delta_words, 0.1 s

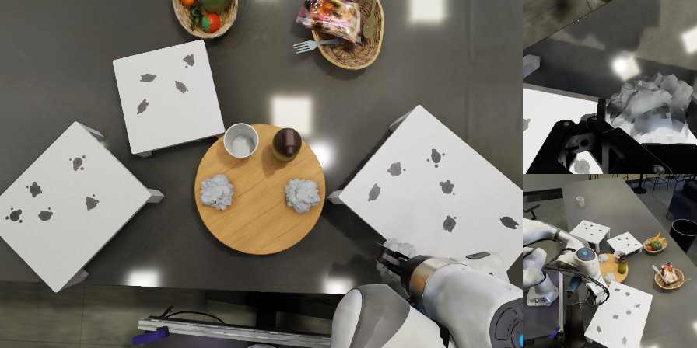R 250 702 -111, 1 100 4, -87 -1 49, 76. Camera 899, -1 100 8, 100 1 0

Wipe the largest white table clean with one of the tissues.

R right 99 down 3 near 16 tipnear 2 cw 9 tipleft 1 close 40
